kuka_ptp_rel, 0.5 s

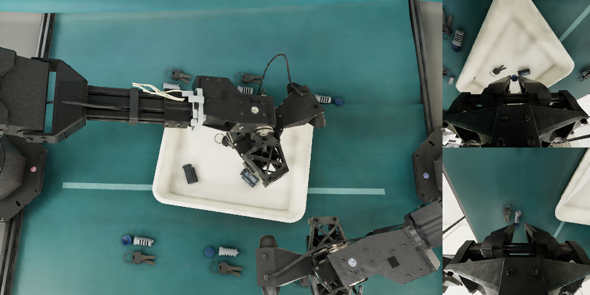R joints 29 11 28 1 54 25, -164 -169 40, 2 -4 -100, 100 5 2, 22. L joints 4 37 -20 0 76 -30, 30 -38 60, -1 5 -100, -84 -55 -2, 18. Camera -179 -3 797, 29 2 -96, 2 -100 -2

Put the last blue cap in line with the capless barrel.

R: PTP_REL {A1 -21.37, A2 4.14, A3 -14.72, A4 -0.37, A5 10.46, A6 -5.29}
R: GRIP(35.9)
L: PTP_REL {A1 15.34, A2 -17.54, A3 27.58, A4 0.13, A5 -10.12, A6 39.49}
L: GRIP(11.1)
